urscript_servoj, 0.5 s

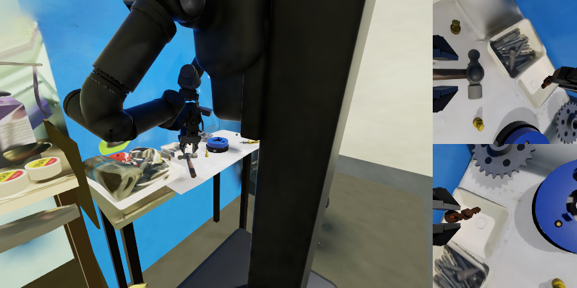R joints 76 -163 -34 -100 36 -15 33, 389 -117 75, 17 -1 -99, -44 89 -9, 18. L joints -15 40 -68 -129 74 47 66, 220 15 69, 44 -24 -86, -57 -82 -6, 35. Camera -402 537 393, 62 -70 -35, -75 -66 0
servoj([1.3244, -2.8419, -0.5983, -1.7458, 0.6242, -0.2638, 0.5722]) # right
rq_move(213) # right
servoj([-0.2688, 0.6942, -1.1898, -2.2539, 1.2920, 0.8214, 1.1486]) # left
rq_move(172) # left

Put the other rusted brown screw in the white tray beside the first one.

servoj([1.4371, -2.7994, -0.7290, -1.5981, 0.3073, -0.2972, 0.6841]) # right
rq_move(255) # right
rq_move(170) # left
